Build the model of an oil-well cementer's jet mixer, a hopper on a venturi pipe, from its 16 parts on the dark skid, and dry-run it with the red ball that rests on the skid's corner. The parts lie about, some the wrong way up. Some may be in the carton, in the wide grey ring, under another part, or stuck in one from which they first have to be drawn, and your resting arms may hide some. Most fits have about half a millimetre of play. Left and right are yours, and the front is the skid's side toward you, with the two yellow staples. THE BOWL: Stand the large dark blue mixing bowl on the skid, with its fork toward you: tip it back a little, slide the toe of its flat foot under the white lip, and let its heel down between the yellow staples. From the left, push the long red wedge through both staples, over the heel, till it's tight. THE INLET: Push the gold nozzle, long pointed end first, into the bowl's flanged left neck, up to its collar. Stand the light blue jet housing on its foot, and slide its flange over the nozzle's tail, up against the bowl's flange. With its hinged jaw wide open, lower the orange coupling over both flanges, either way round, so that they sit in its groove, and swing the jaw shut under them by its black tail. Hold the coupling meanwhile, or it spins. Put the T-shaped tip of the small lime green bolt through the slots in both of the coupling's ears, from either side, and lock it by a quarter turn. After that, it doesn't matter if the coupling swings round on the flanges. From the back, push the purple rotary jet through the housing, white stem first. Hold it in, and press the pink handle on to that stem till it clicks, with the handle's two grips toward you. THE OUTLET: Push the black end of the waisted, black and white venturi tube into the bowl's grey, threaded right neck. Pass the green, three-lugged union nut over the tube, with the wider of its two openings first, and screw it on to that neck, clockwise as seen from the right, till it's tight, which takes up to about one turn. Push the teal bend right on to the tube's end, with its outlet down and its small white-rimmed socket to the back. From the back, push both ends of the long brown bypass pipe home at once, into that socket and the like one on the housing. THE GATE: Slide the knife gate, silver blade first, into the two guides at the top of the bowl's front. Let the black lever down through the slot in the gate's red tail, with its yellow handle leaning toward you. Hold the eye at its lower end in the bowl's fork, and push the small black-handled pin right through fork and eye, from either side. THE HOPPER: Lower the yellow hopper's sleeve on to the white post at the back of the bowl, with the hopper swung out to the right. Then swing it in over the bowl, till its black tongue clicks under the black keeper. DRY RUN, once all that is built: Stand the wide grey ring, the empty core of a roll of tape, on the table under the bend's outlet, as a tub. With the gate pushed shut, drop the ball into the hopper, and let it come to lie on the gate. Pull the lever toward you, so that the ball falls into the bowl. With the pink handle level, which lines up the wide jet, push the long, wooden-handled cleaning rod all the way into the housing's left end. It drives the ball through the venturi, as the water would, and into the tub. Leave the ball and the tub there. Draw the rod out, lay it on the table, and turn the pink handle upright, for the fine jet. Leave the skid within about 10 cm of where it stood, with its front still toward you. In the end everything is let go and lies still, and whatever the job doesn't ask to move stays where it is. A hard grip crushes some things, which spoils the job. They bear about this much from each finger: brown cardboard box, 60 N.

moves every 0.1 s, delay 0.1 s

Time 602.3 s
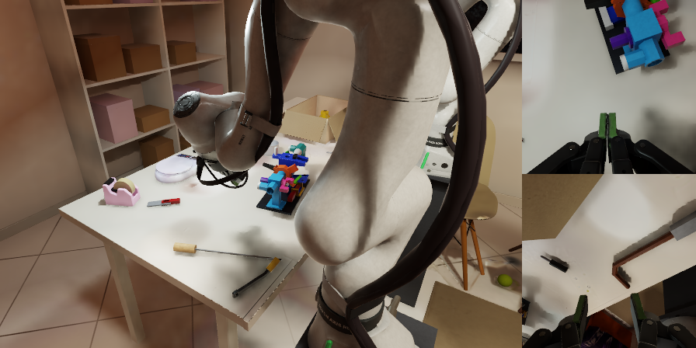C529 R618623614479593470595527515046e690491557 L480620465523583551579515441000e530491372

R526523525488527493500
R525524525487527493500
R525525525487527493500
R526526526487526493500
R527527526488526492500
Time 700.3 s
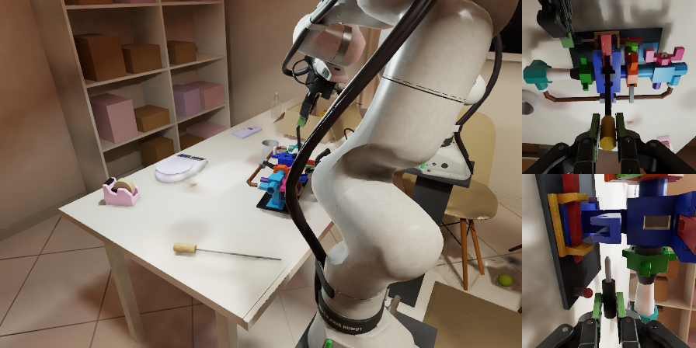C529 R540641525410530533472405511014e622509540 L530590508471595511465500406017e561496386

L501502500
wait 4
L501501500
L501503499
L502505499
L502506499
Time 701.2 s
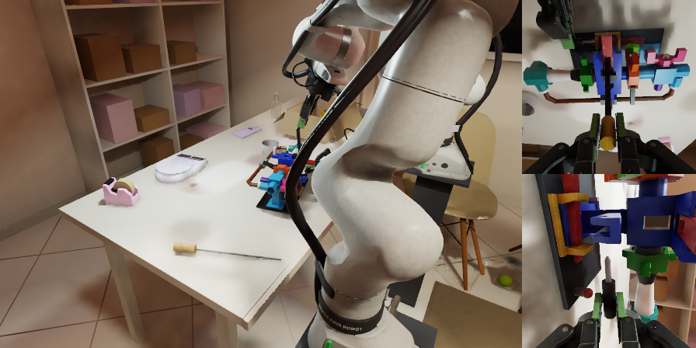C529 R540641525410530533472405511014e622509540 L531591508471595512464501407017e561496386

L502507499
L501507499
L501508500
L500509500
L500509500
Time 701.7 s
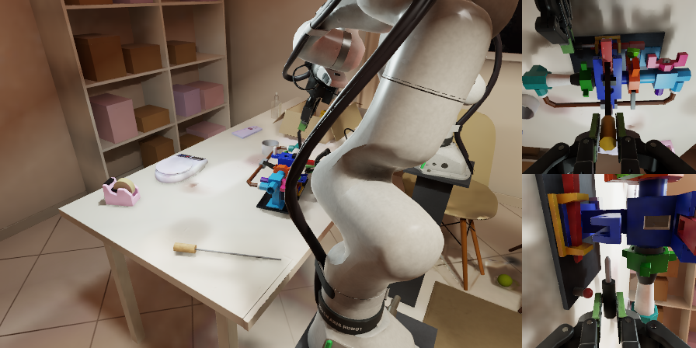C529 R540641525410530533472405511014e622509540 L531593508472595512464501407017e561496386

L500510501
L500510501
L500510501
L500510501
L500510501
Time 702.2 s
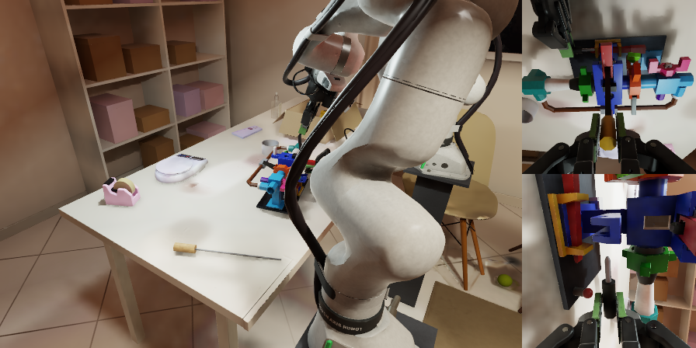C529 R540641525410530533472405511014e622509540 L532597507473596512464501407017e562497387

L499510501
L499510501
L499510501
L499510501
L499510501
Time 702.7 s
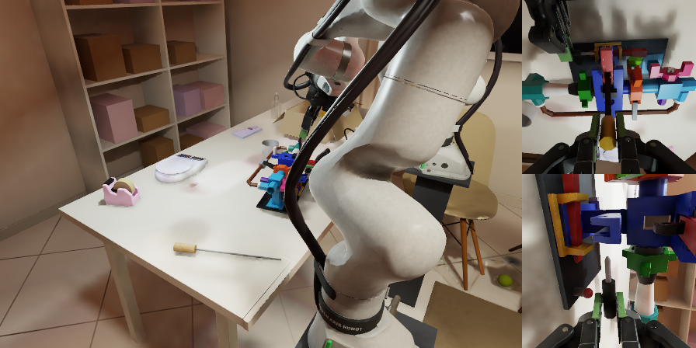C529 R540641525410530533472405511014e622509540 L533600507473596512464501407017e563498388

L499510501
L499510501
L499510501
L499510501
L499510501
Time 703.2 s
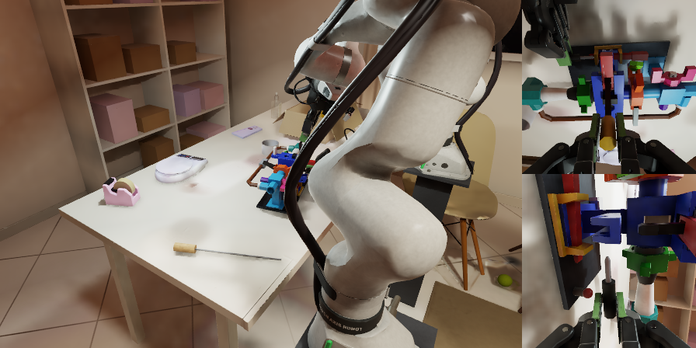C529 R540641525410530533472405511014e622509540 L533604507473596512464501407017e565499389

L499507501
L499505501
L498503501
L498502501
L498501501
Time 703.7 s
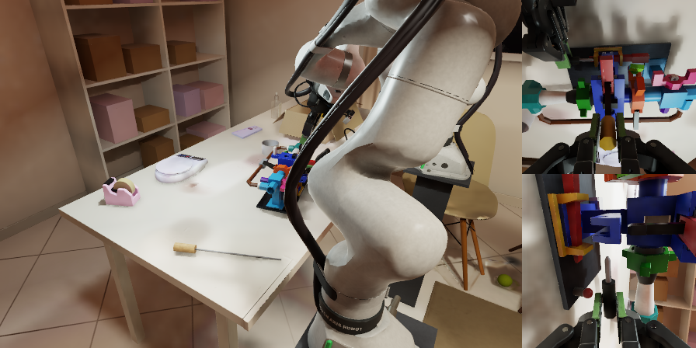C529 R540641525410530533472405511014e622509540 L533605507473595512464501407017e566499390

hold
hold
hold
hold
hold
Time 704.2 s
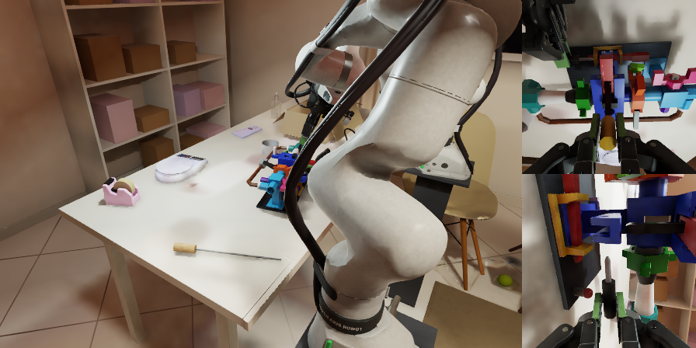C529 R540641525410530533472405511014e622509540 L533606507472595512464501407017e566500390

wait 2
L500500501
L499501501500500501490
L499503501
L500505501
L500507500
L501508500
L501509500
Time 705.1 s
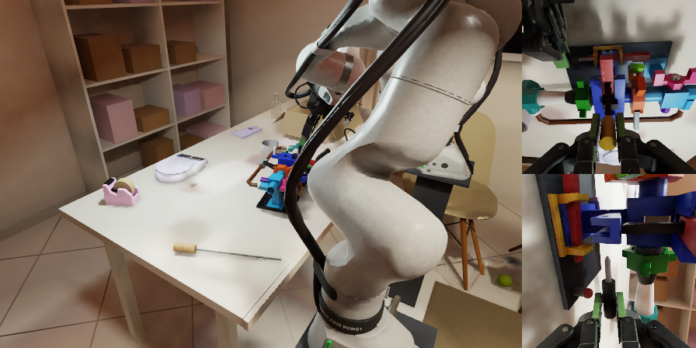C529 R540641525410530533472405511014e622509540 L533607507471595512464500407017e567500390

L501509500
L501510499
L502511499
L502510499
L502510499
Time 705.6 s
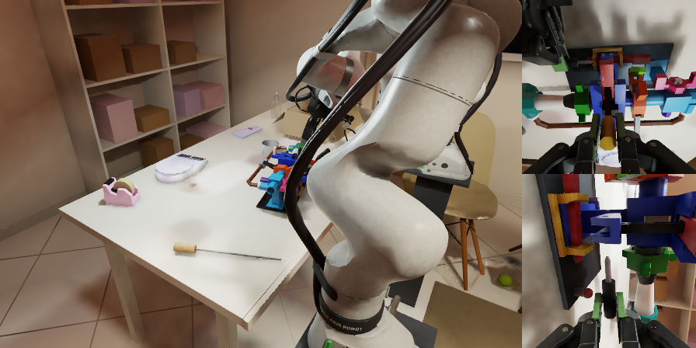C529 R540641525410530533472405511014e622509540 L533610507470595511464500407017e569501392

L502511499
L501509499
L501507499
L501504500
L501503499
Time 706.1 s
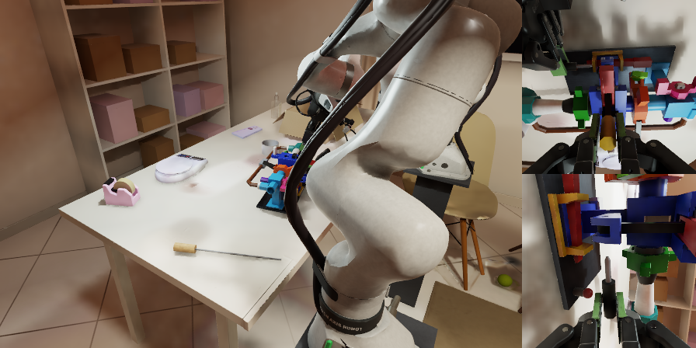C529 R540641525410530533472405511014e622509540 L533612507470595511464500407017e570502392

hold
hold
hold
hold
hold
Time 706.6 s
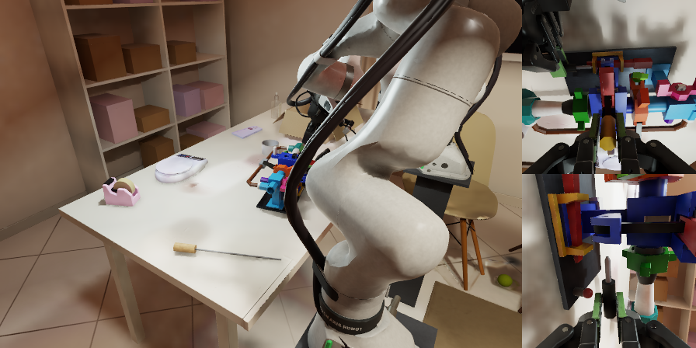C529 R540641525410530533472405511014e622509540 L533613507470595512464500407017e570502393

hold
R498501497
R497502495499499499490
R496502493
R497502493
R497502493
R498502494
R498502496
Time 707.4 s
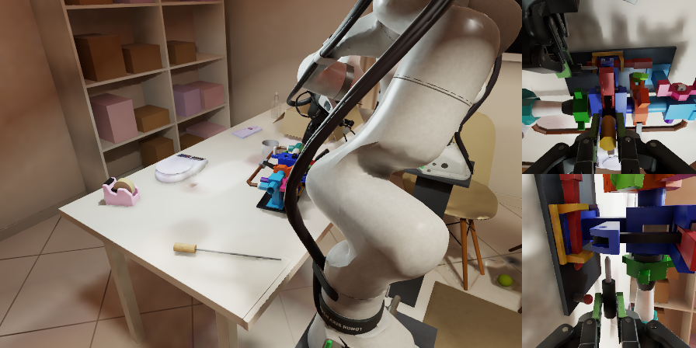C529 R539641523410531532471405511014e622509540 L533613507470595512464500407017e570502393

R499502498
R500502499
R500502499
R500502499
R500502499
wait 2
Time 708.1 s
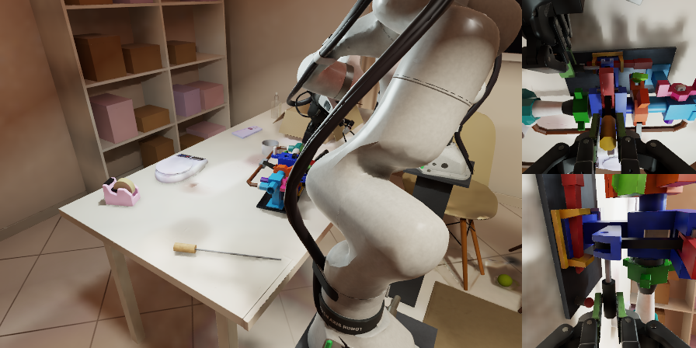C529 R539641522410531531471405511014e621510539 L533613507471595512464500407017e570502392

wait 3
R501499499
R501499499
R501499497
R500499497
R500499496
R499499496
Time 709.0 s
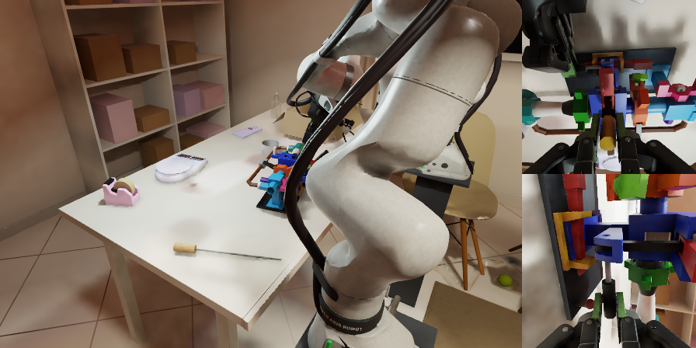C529 R539641521410531531471405511014e621510539 L534613507471595512464500407017e569502392

R499500496
R499500496
R499500494
R498500493
R498500492
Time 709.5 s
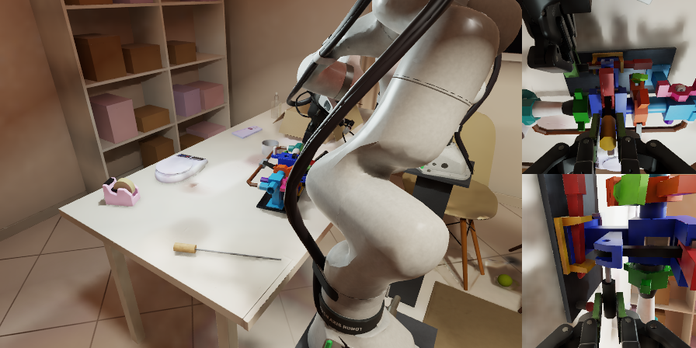C529 R538641520410532531470405511014e621510539 L534613507471595512464500407017e569502392

R497500491
R497500491
R497499491
R496499490
R495500488
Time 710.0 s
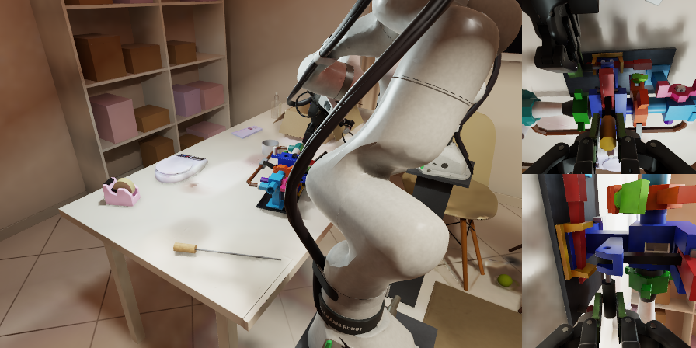C529 R538641519411532532470405511014e620511538 L534613507471595512464500407017e569502392

R495499486
R495499487
R496499489500499501490
R497499490
R498499492
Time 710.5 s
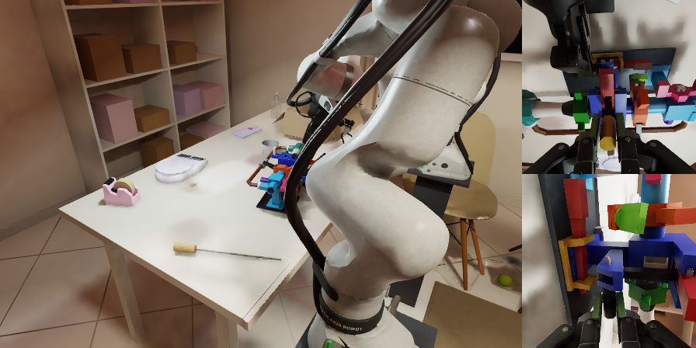C529 R536641515410532531470405511014e620512538 L534613507471595512464500407017e569502392

R498499493
R498499493
R498499493
R498499493
R498499493
R498499493
R498499493
R498499493
R498499493
R499499496 L497499502500500498490
R499500500500500500490 L495500502499500497490
L493500503498500495490
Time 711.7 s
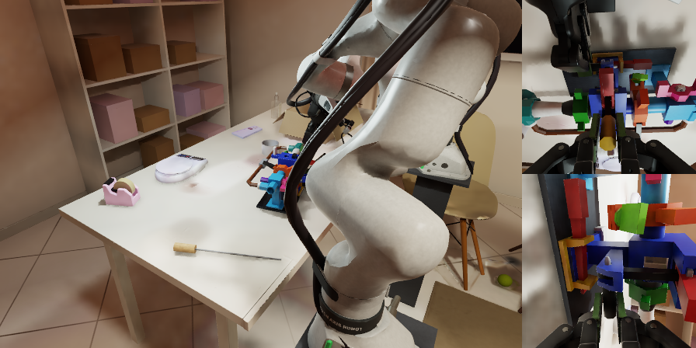C529 R536641515411532532470405512014e620512537 L533613507471595512464500407017e569502393

L492500503498500493490
L495500502498500494490
L496500502498500496490
R499500500500500500517 L496500502499499498515
R499500500500500500517 L496500502499499499515
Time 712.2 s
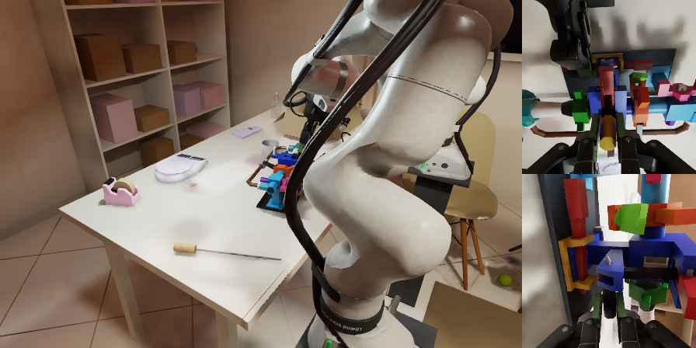C529 R536641515411532532470405512014e620512537 L532613507476596510464501407017e566501394

R499500500500500500517 L496500502499499499515
R500501501500500500509 L498500502499500499507
R501502503 L502501501
R502502504 L505502500
R501501504 L505502500
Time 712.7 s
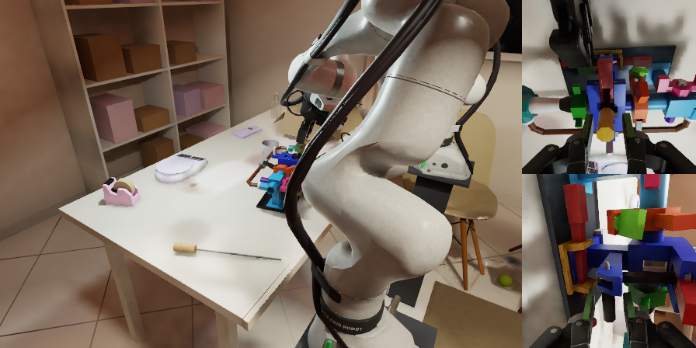C529 R536641514411532531470405512031e620512537 L530612508477597510464501407031e566502394

R501500504 L502502500
R501499503
R501499502
hold
hold
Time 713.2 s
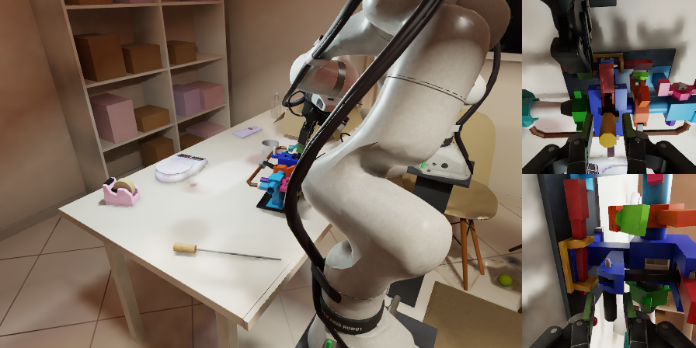C529 R536642515411532532470405511030e619512537 L531613508477597509464501407031e566502394

R509496498 L501492500
R515494495 L503484499
R528488491 L506470497
R537482488 L509459494
R535479489 L510461492
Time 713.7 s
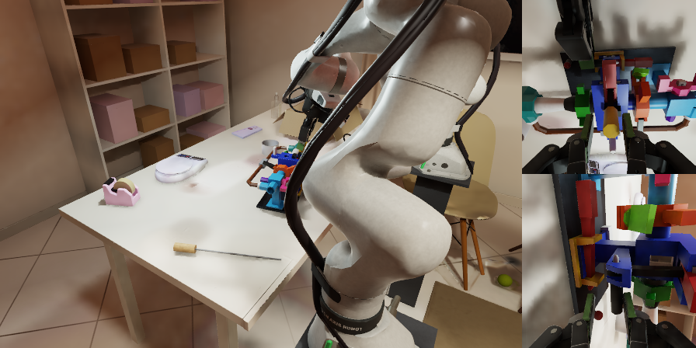C529 R540643513411534532468406511030e621511536 L532609509477597509464500407031e566501394

R526472506499500500536 L506470490502495496493
R517467525499501497536 L500481489503490493493
R512464540498502494533 L496487487504487491495
R508469537499502495525 L497492488503490492500e469486486
R508467540500501494517 L500495487503489490500
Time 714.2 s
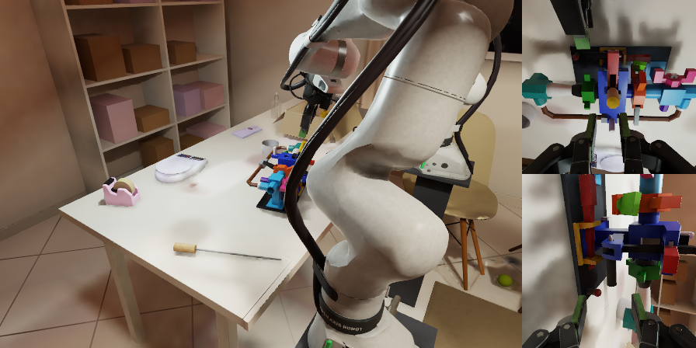C529 R548637516413538531464408513053e630504539 L532599509480597511470505405024e562498389

R509468541500501493509 L501496486503488489500
R510467544500500491500 L499496486504486488500
R508471537501500494500 L499497487503489490500
R509469538501500494500 L500498487504489489500
R510469539501500493500 L502498488504488488500
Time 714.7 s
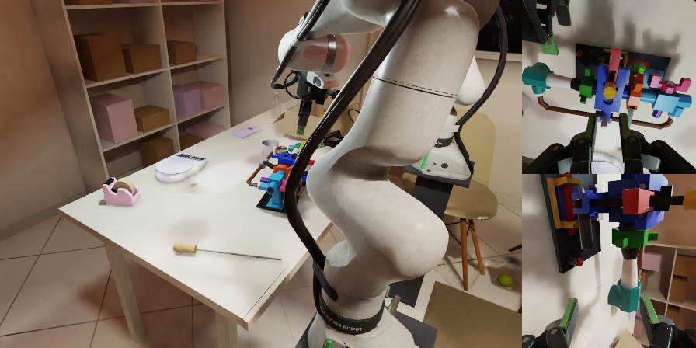C529 R550629528418547532455412515066e644495547 L530596507489599513482510402024e555495386

R510468544501500491500 L503498488505487486500
R508472537501500494500 L504499490504489489500
R508472540501500494500 L504500490504489488500
R510475541501500493500 L504500491504488487500
R511475547501500491500 L503499491504487487500
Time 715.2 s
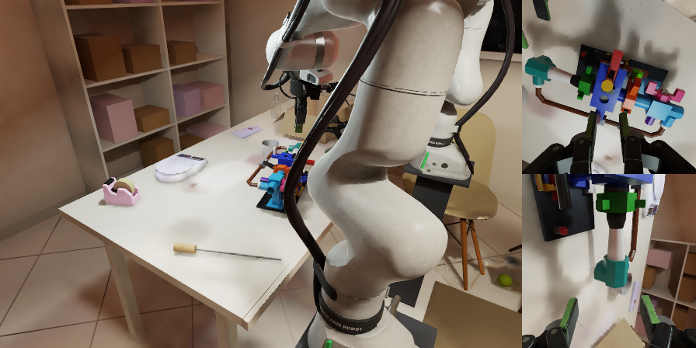C529 R552621540423556531446417517066e658490553 L528593505499599515497515401024e546493382

R509479540501500494500 L504501492504489489500
R510481542501501494500 L504501491503489489500
R511484544501501493500 L504501491503489488500
R512486550501500491500 L503500491503487487500
R509488542502501493500 L502501492503490489500
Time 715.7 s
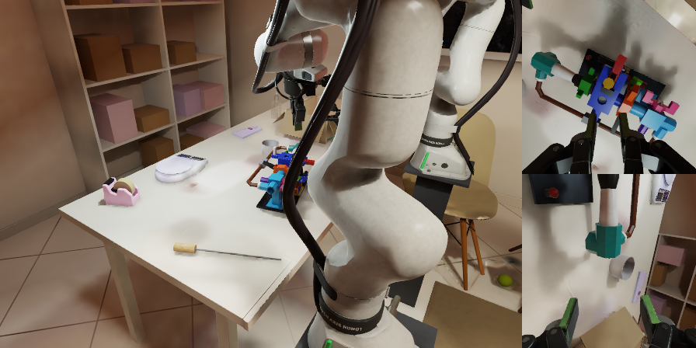C529 R555616554430564530438424518066e668489557 L527591504509598518512517402024e536492379

R510491543502501493500 L502501492502489489500
R511494544501501492500 L503500492502489488500
R512496550501501491500 L503499492502487487500
R510497542501501493500 L504500493502489489500
R509497543501501493500 L505500493501489488500
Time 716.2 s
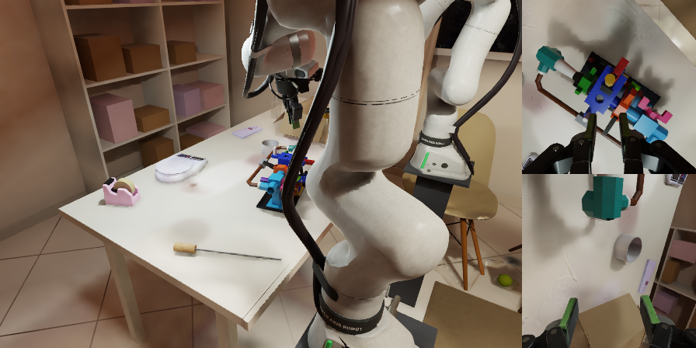C529 R558614569437571531431431519066e673489559 L524589502518596522526517405024e527492375

R509497544501500492500 L506500493501488487500
R509497550501500490500 L506499493501487486500
R507497542501500493500 L507501493501489488500
R506497543501500493500 L507500493500489487500
R507498544501500492500 L507499494500488486500
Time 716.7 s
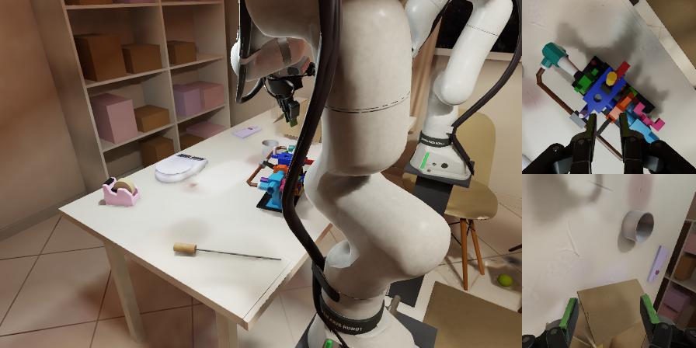C529 R561614583445577531424438521066e674489561 L522586501526593525539513409024e521492371

R508499550500500490500 L507498493499487485500
R508502541500500492500 L507501493499489487500
R511505542500500491500 L507501492498489487500
R513508543500500490500 L507500492497488486500
R514508547500499488500 L506499491497487484500
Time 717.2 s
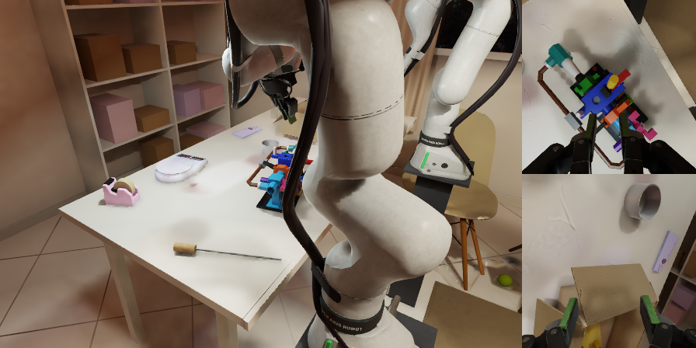C529 R562611598452582531420444522066e674489562 L521584500535589529550508414024e516493368

R513508538500499490500 L506501491497490487500
R513509537500499490500 L506501490496490486500e484505490
R514510538500500488500 L506501490496489485500
R514510544500500487500 L505500490495488484500
R511508535501499488500 L505502491495491487500
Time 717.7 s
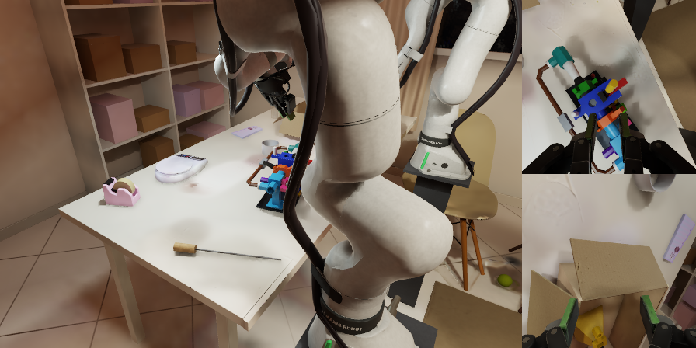C529 R566612613459587529415452523066e675489566 L519581499544584532561499421024e513494365

R509508538501499488500 L505502491495491486500
R509509541501500487500 L505501491494490485500
R510510547500500486500 L504499491494489483500
R508509539500500488500 L505500492494491486500
R507512540500500488500 L504500492494491486500
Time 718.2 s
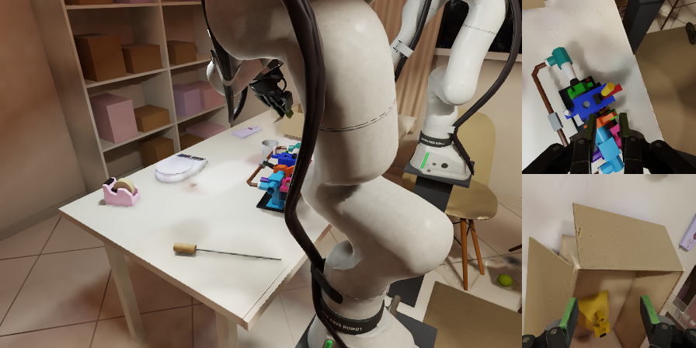C529 R569612625468590529411461524066e674490570 L518579498551579535567489427024e510495363

R508514541500499487500 L504499492493490485500
R510516546500500486500 L504498492492489483500
R507514538500500488500 L504500493493492486500
R507516539500500487500 L503499493493492486500
R507518540500499487500 L503498494493491485500
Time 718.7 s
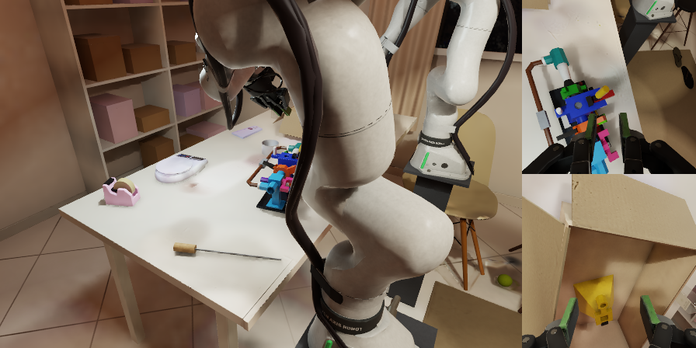C529 R572615641478593528408471525066e666490573 L516577496559572537571475435024e506497361

R509521545499499485500 L503496494492490483500
R507518537500500487500 L503498494493492486500
R507519538500500487500 L503498494493492485500
R507520540499500487500 L503497494492492484500
R509521543498500486500 L503497494491491483500
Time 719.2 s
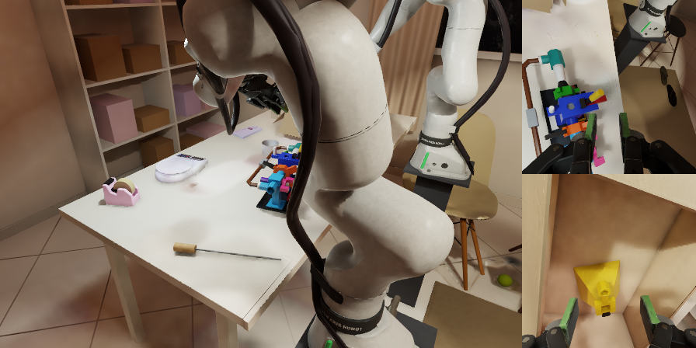C529 R574620654488595528405481525066e654492575 L515574495565564540572462442024e503498358

R509519539499500488500 L503499494492493486500
R509519535499500488500 L504501495494495490500
R508518529498500489500 L506503496495497493500
R507517524497500490500 L507504497495498494500
R505515521497500492500 L508506497495498495500
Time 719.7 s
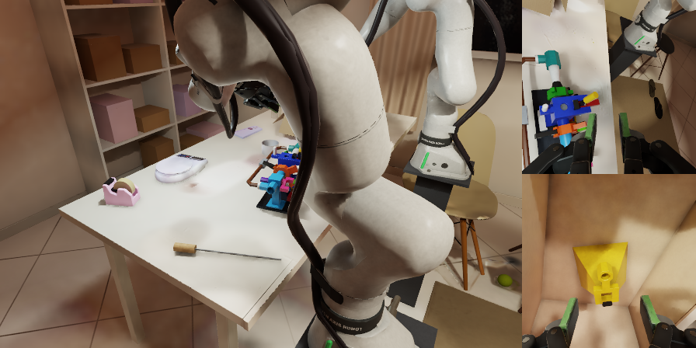C529 R577624667498596528404490526066e643496577 L514572494569559541571453448024e501499357

R504514517497500493500 L508506497495498496500
R504513514497500493500 L507506498496499497500
R504512511497500494500 L506506499498500498500
R504511510497500494500 L505505499
R504511509497500494500 L502504499
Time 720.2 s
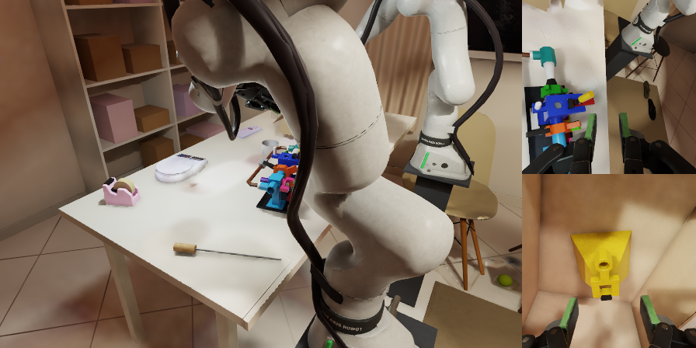C529 R577626673502596528404495526066e637499579 L515573493571558540570448451024e500500357

R504511508496500494500
R504511506496500495500 L498501501
R503510503496500496500 L498501501
R503509501497500497500 L498501501
R503508499497500497500 L498501501
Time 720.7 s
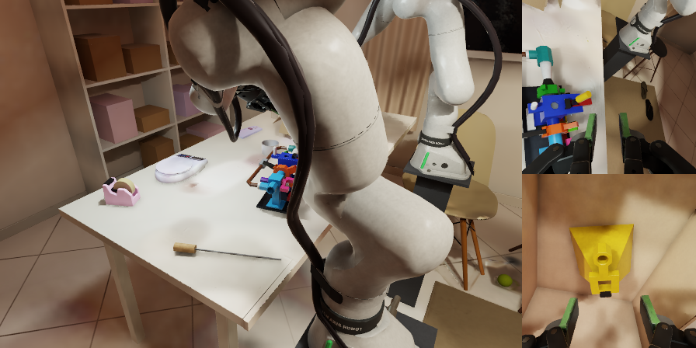C529 R578627676505596528404497526066e635500580 L516573493572557540569447451024e499500357

R503508498497500497500 L498501501
R503508498497500497500
R502507499497500497500
R501504500
R500502501
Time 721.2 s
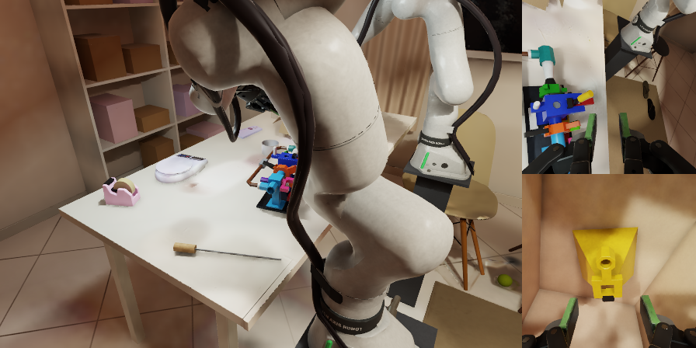C529 R578628675507596526404499526066e634501581 L515574493571558540570448451024e499500357

hold
hold
hold
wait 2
R502513503499499501500
R504526506
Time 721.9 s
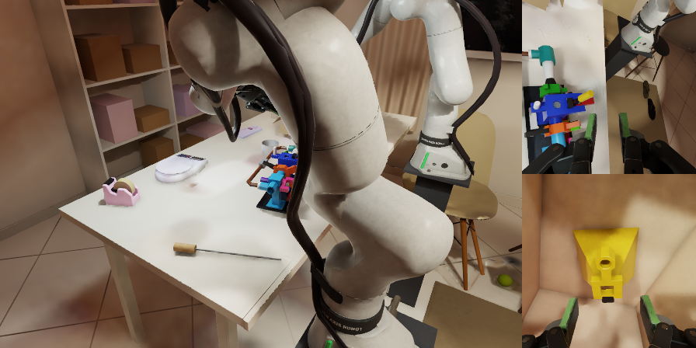C529 R578629676508596525404501526066e633502582 L515574493571558540570448451024e499500357

R505532509
R503534512
R500524510
R497514508
R495505506502499502500
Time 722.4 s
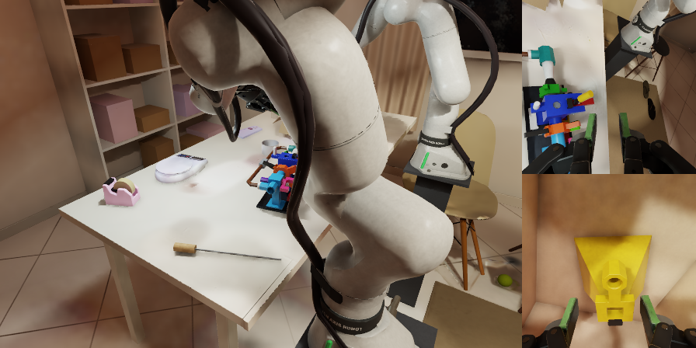C529 R581639677509597523403502526066e629505586 L516574493571558540570448451024e499500357

R495500505502499502500
R495499505502499502460
R497499504502500502460
R498500503502500502460
R499501501501500501460
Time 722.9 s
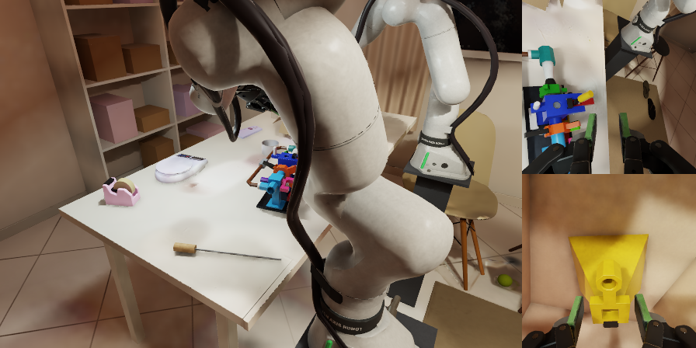C529 R580639678507597524403501526051e628506586 L516574493571558540570448451024e499500357

R500501500501500501460
R501502499500500500460
R501502499500500500460
R501502499500500500460
R501502499
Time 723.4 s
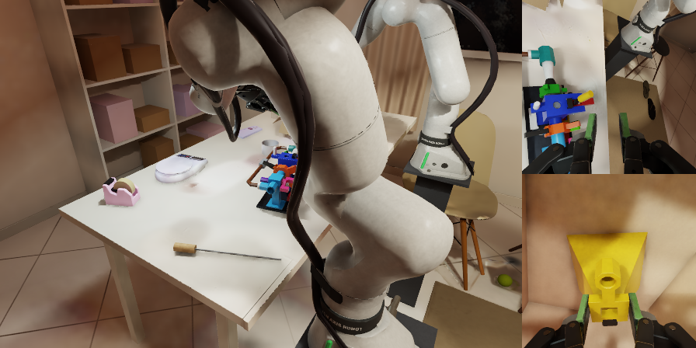C529 R580639679507597524403500526041e629506586 L515573493571558540570448451024e499500357

R501502499
R501502499
R501502499
R500495498
R500489497
R498473494
R497457492
R496443489
R498435485
R500432484
R502433483
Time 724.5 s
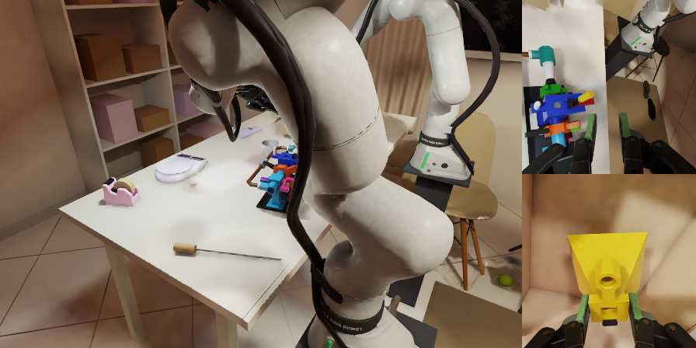C529 R576627678505597525403498524041e635502584 L515573493571558540570448451024e499500357

R504435484
R505437485500502498490
R506454488500502498490
R508470491500502497490
R509484493500503497490
